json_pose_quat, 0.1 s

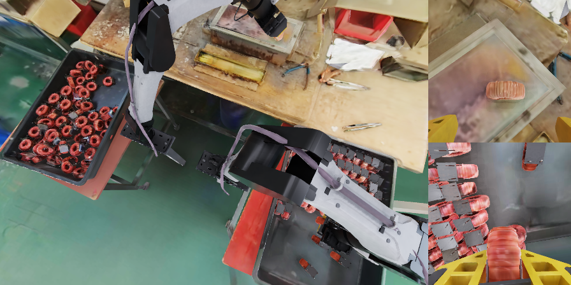R -38 -484 127, 1 -10 -99, -99 13 -2, 19. L 506 -122 198, 52 -47 -71, -65 -76 3, 76. Camera -77 -168 654, 23 12 -96, 41 -91 -1
{"right": {"position": [-0.038, -0.484, 0.127], "rotation": [0.031, 0.658, -0.751, 0.040], "gripper": 0.019}, "left": {"position": [0.506, -0.122, 0.198], "rotation": [0.145, 0.869, -0.315, 0.352], "gripper": 0.076}}

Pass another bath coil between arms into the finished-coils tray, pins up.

{"right": {"position": [-0.125, -0.485, 0.116], "rotation": [0.016, 0.564, -0.826, 0.010], "gripper": 0.000}, "left": {"position": [0.512, -0.123, 0.185], "rotation": [0.131, 0.871, -0.322, 0.348], "gripper": 0.077}}
